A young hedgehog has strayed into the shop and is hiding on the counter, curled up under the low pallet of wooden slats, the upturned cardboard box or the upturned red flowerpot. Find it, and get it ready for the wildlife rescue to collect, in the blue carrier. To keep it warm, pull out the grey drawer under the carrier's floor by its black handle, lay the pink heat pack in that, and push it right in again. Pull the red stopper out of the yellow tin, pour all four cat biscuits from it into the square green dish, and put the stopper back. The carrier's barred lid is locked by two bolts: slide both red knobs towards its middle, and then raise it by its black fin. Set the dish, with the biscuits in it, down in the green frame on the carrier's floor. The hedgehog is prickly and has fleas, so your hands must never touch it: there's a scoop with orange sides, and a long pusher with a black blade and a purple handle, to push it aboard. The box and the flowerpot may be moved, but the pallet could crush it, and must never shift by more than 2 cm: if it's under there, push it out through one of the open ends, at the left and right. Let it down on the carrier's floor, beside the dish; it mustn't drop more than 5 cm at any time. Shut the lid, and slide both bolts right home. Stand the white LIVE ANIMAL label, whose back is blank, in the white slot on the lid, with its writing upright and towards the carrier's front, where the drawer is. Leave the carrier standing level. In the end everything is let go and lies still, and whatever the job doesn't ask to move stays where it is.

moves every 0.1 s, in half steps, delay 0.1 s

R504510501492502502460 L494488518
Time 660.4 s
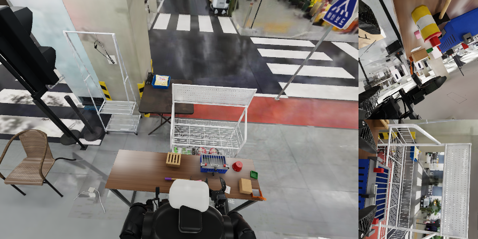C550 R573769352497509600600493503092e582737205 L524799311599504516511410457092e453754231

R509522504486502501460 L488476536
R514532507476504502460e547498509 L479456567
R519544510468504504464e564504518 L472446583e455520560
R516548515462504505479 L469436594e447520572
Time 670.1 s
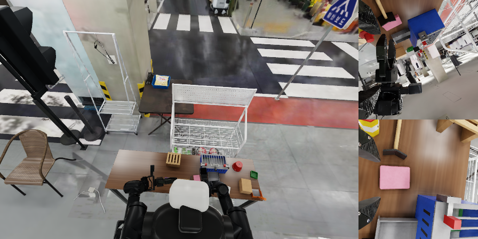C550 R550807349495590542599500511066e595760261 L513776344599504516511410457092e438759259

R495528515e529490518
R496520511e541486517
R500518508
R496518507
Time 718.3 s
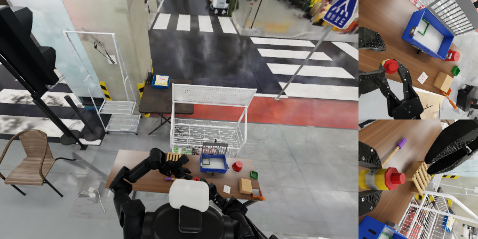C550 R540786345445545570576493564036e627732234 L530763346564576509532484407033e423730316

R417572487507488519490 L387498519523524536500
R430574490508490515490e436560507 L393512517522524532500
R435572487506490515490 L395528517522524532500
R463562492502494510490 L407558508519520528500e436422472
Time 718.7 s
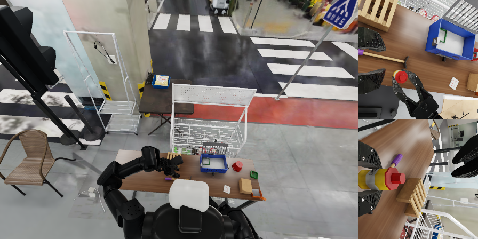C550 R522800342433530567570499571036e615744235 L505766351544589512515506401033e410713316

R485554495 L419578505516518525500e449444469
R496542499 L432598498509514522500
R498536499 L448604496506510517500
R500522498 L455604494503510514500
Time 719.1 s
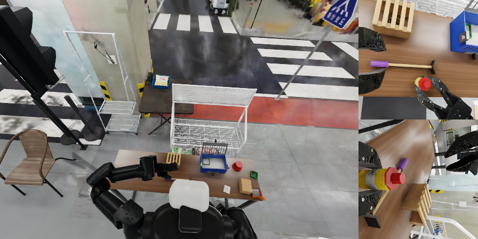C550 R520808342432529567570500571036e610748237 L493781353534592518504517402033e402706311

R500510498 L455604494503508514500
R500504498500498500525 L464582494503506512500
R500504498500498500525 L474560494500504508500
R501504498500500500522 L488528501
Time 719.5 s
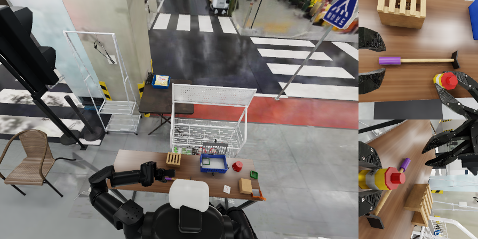C550 R520809342431529567570500572043e609749238 L486798352528594519497521402033e401708309

R501504496500500500510 L495510497
R499504496 L500500500
R500502498
hold
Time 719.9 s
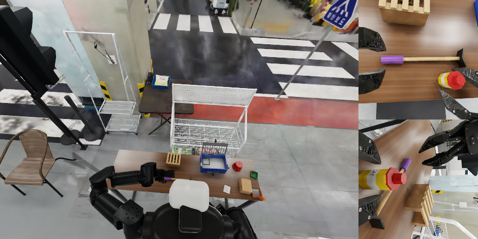C550 R520809342431529567570500572059e610749237 L485800352527595519497520402033e401708309

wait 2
R519492483
R535486467
R551474457500500498467
R555460456500502500467
R554432477498506499474
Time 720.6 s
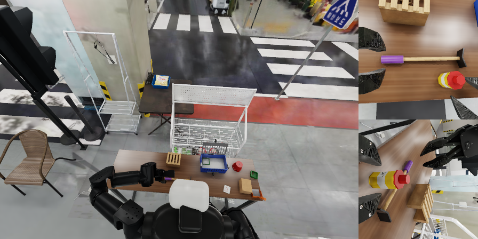C550 R527806335431530567570500572044e616742233 L485800352527595519496520402033e401708309

R550412496494508499490
R572420516492514500500
R597452518489520496500
R611480519486524495500
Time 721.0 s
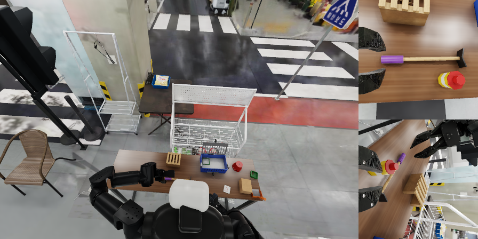C550 R544792335440535571577504563027e628727229 L485800352527595519496520402033e401708309

R611490519486524495500e524442482
R615498518486522495500e518448481
R618498519486522495500
R618500521485524495500
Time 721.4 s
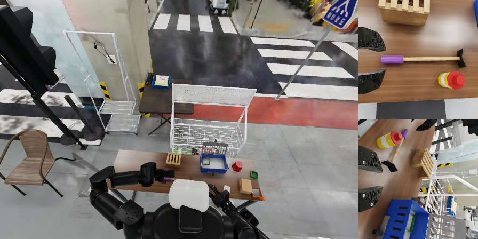C550 R564791339451543576586508551027e633717226 L485800352527595519496520402033e401708309

R618498521485524495500
R618498521486524493500
R618498521486524493500
R618496521486524495500
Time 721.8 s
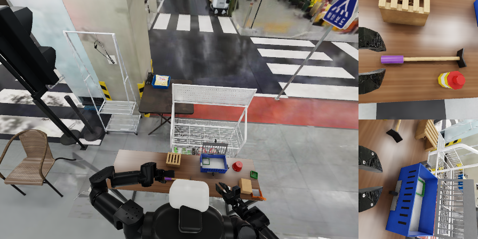C550 R591792343468555577594511531027e636708224 L485800352527595519496520402033e401708309

R620496521486524495500
R622498520486524495500
R622498522486524495500e503500503
R622496522486524493500e507502511
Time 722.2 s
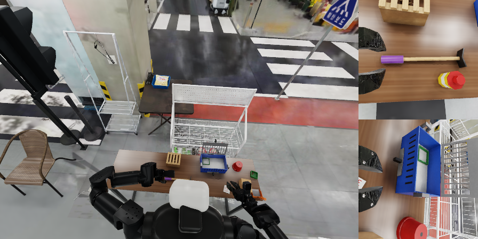C550 R612792346481563575598511516027e636705224 L485800352527595519496520402033e401708309

R621492527486524493500
R620492527486524495500
R623494524486524495500
R622496522486524495500
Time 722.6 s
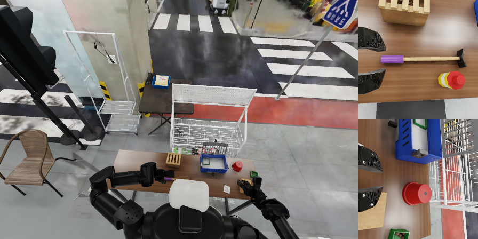C550 R635792349495572570600509498027e639705229 L485800352527595519496520402033e401708309

R623494524486526495500
R623496524486526495500
R623498524486524495500
R618508521486524495500
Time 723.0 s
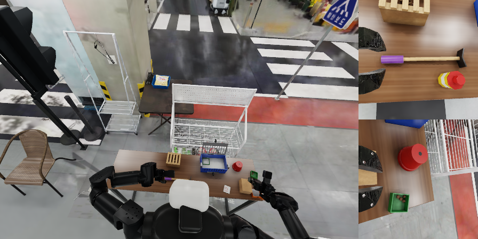C550 R659792353509579561598505480027e644703239 L485800352527595519496520402033e401708309

R611518519486522495500
R576532509491516496500
R546538503495510497500e507498539
R518530496
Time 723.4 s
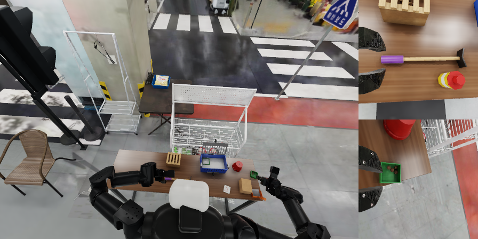C550 R677796357519582554594500467027e647700251 L485800352527595519496520402033e401708309

R504508501
R499496504
R499498504
R499498504
R499498502
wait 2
R503516512
R506532523
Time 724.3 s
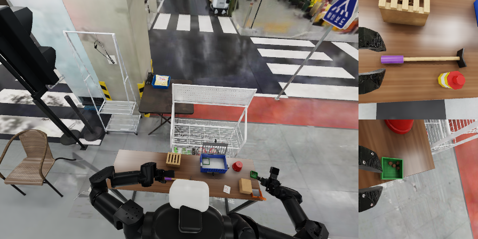C550 R679799357519583553594500466027e648700254 L485800352527595519496520402033e401708309

R505528513
R509528504
R506528509
R509526510
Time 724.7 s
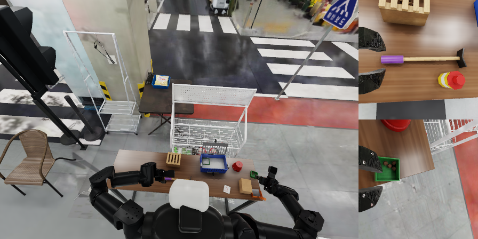C550 R679804361519583553594501466027e648696262 L485800352527595519496520402033e401708309

R509526502
R507520496
R505518495
R504516501
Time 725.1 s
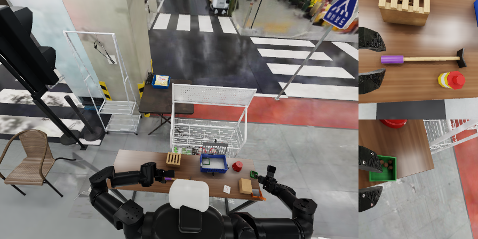C550 R680808363519583553594500466027e648692272 L485800352527595519496520402033e401708309

R504516501
R506518501
R506518501
R504510501
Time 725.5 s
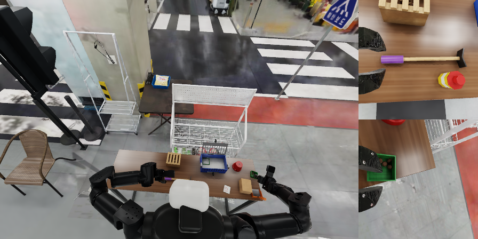C550 R681811365519583553594500466027e647690278 L485800352527595519496520402033e401708309

R503504497500498500473
R501502498500498500473
R503502497500500498481
hold
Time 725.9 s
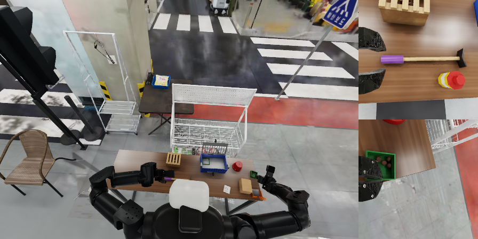C550 R681811365519583553594500467002e647690279 L485800352527595519496520402033e401708309

hold
hold
hold
hold
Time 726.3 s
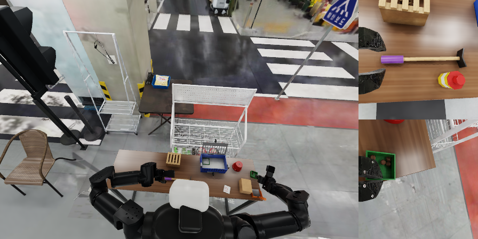C550 R681811365519583553594500467002e647691278 L485800352527595519496520402033e401708309

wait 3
R498476499
R496452499
R476418518505500503498
R455398535507496504498
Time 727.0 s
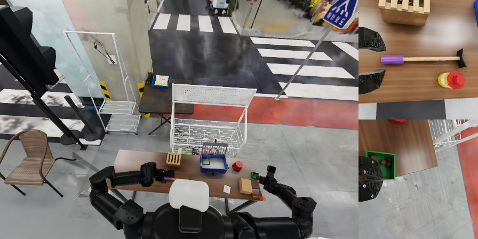C550 R681807361520584550594497467002e648692270 L485800352527595519496520402033e401708309

R440386549512496505498
R439384547511496504498
R431402537509494504498
R428410534509492504498
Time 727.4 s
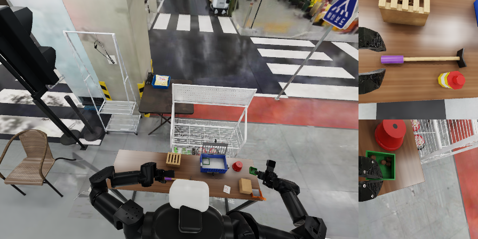C550 R669789366516583553595501469002e648701257 L485800352527595519496520402033e401708309

R418426534509492502498
R410438536509492502498
R397460535507490504498
R398472537507490504498
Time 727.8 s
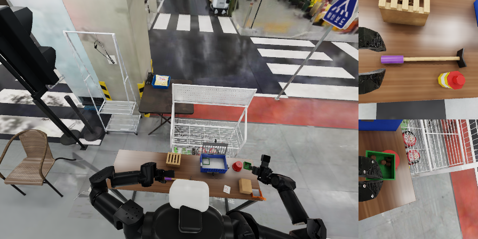C550 R650775373511581557597504475002e648701257 L485800352527595519496520402033e401708309

R395486533505490505498
R394494531505490503498
R394496531507490503498
R394498529505490505498
